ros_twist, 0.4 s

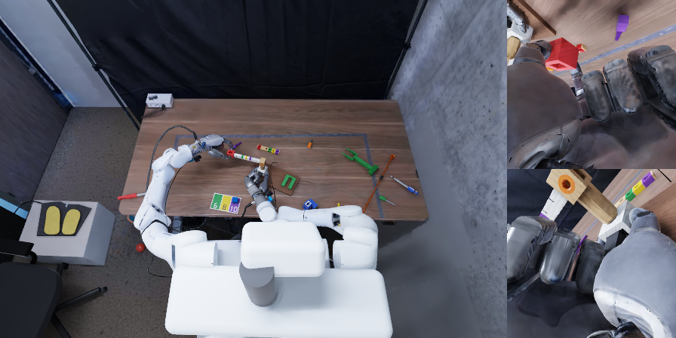R 533 26 38, 89 -45 0, -45 -89 -2, 38, tips -54 -141 240, -51 -190 240, -25 -147 137, -3 -149 133, 15 -155 126. L 588 179 115, -11 -48 -87, 98 -22 0, 25, tips -71 150 226, -72 185 227, -35 153 129, -16 156 127, 5 164 120. Camera -160 41 1321, 48 2 -88, -1 -100 -2

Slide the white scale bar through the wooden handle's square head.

right_twist: {linear: {x: 0.000, y: 0.000, z: 0.000}, angular: {x: 0.00, y: 0.00, z: 0.00}}
right_gripper: {position: 0.000}
right_thumb: {thumb_x: 0.000, thumb_y: 0.000, thumb_z: 0.000}
right_index: {index_x: 0.000, index_y: 0.000, index_z: 0.000}
right_middle: {middle_x: 0.000, middle_y: 0.000, middle_z: 0.000}
right_ring: {ring_x: 0.000, ring_y: 0.000, ring_z: 0.000}
right_little: {little_x: 0.000, little_y: 0.000, little_z: 0.000}
left_twist: {linear: {x: -0.005, y: -0.021, z: -0.001}, angular: {x: 0.00, y: 0.00, z: 0.00}}
left_gripper: {position: 0.000}
left_thumb: {thumb_x: 0.000, thumb_y: 0.000, thumb_z: 0.000}
left_index: {index_x: 0.000, index_y: 0.000, index_z: 0.000}
left_middle: {middle_x: 0.000, middle_y: 0.000, middle_z: 0.000}
left_ring: {ring_x: 0.000, ring_y: 0.000, ring_z: 0.000}
left_little: {little_x: 0.000, little_y: 0.000, little_z: 0.000}
